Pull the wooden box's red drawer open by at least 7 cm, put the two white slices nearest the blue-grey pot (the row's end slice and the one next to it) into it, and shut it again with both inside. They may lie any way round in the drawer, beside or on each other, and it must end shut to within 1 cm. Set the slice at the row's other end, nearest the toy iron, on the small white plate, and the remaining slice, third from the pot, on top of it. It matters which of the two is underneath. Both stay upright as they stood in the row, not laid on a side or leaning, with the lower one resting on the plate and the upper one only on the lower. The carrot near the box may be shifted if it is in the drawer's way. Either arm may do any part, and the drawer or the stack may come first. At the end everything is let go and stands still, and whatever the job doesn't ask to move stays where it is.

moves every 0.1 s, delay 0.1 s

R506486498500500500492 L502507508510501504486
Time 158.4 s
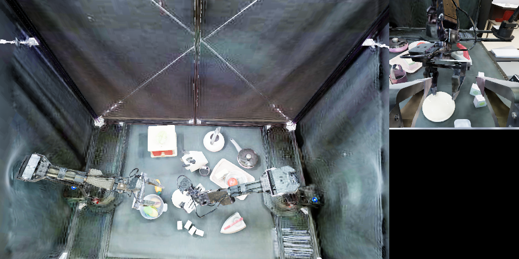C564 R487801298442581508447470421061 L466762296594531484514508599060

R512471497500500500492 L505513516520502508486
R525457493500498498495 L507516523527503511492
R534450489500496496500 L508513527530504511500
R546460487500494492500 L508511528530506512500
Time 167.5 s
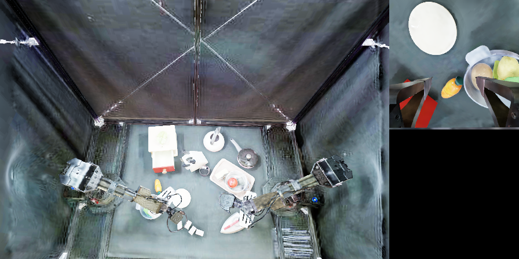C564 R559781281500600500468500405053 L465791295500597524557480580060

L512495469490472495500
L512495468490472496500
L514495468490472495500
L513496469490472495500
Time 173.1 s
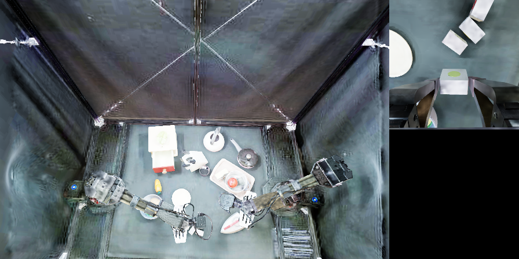C564 R559781281500600500468500405053 L483794268496600502492498600035

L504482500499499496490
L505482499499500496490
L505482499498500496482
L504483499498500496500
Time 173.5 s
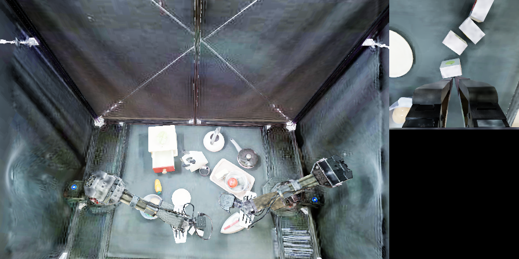C564 R559781281500600500468500405053 L483794268497600502492498600000

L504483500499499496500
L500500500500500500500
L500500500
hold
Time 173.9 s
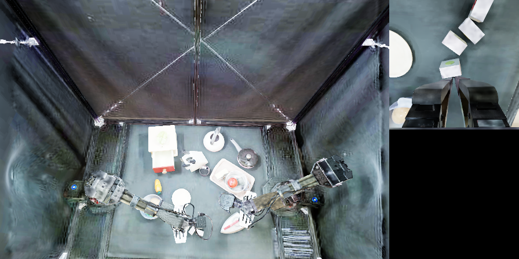C564 R559781281500600500468500405053 L483795268496600502492498600000

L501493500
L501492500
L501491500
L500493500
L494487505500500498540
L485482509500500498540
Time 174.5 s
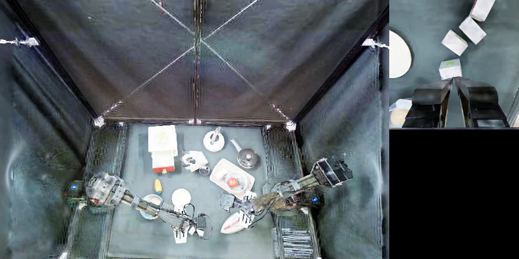C564 R559781281500600500468500405053 L482796269495600502492497600010

L475478517499500497540
L468478522499500497530
L469482523499499497517
L473485522499499498506
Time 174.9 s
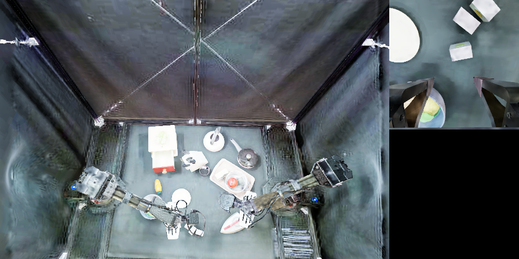C564 R559781281500600500468500405053 L471793274494600502492497600059

L486487513499500497500
L495489508499499497500
L499490504
L501489504
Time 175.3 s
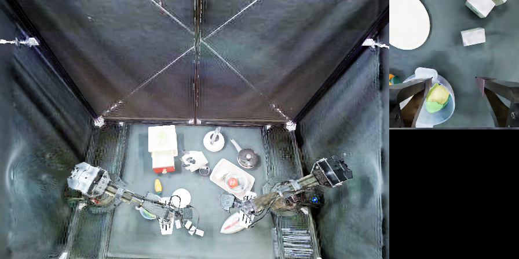C564 R559781281500600500468500405053 L467792277495600502492498600059

L501491503
L501490503
L501491503
L502490503
L501490503
L502490504
L501490503
L501490504
L501490503
L501493503
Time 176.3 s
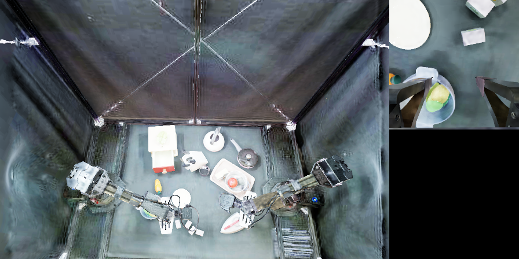C564 R559781281500600500468500405053 L468791277496600502492498600059

L501494503
L501494502
L501494503
L501493502
L501493502
L501494503
L501494503
L501493503
L501494502
L501494502
L501494503
L513496496500496498500
L526497489499491496500
L536503483499489495500
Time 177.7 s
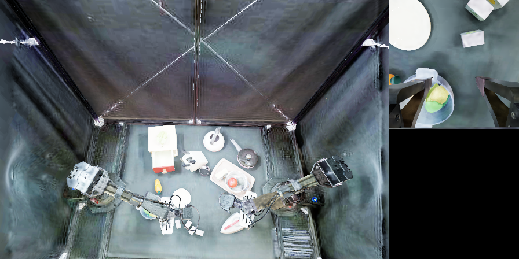C564 R559781281500600500468500405053 L471791276497600501487498599059

L539508481499488495500
L529514484499492496500
L519520489499496497500
L510521495
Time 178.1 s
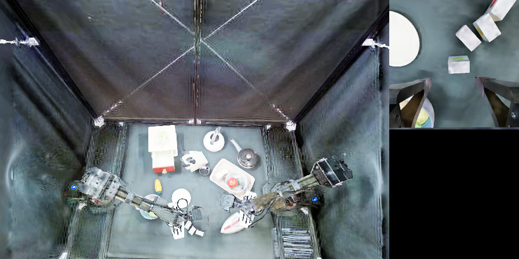C564 R559781281500600500468500405053 L480798271500600500476500597059

L507519497
L503516498
L501517499
L499509499500499499460
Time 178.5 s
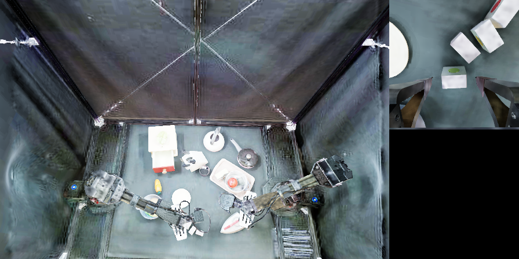C564 R559781281500600500468500405053 L482805270501600500476501597059

L500502499500499499460
L499499499500500500460
L499497499500500500465
L499498499500500500465
